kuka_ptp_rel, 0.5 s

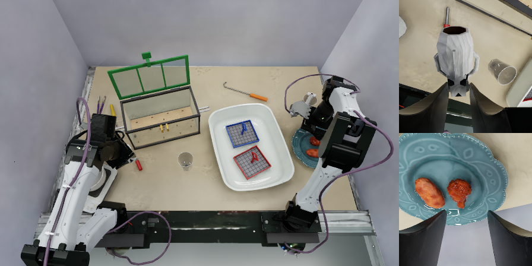R joints -20 113 87 -64 -2 -87, 337 -460 73, 1 2 -100, 92 -40 0, 57. L joints -8 54 55 -66 -2 -48, 188 257 175, 44 -3 -90, 57 -76 31, 28. Camera -150 22 976, 47 0 -88, -1 -100 0

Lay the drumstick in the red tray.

R: PTP_REL {A1 -0.02, A2 -0.09, A3 -0.17, A4 0.04, A5 0.08, A6 -0.11}
R: GRIP(58.0)
L: PTP_REL {A1 20.34, A2 2.91, A3 2.15, A4 -6.36, A5 4.97, A6 -11.11}
L: GRIP(0.0)
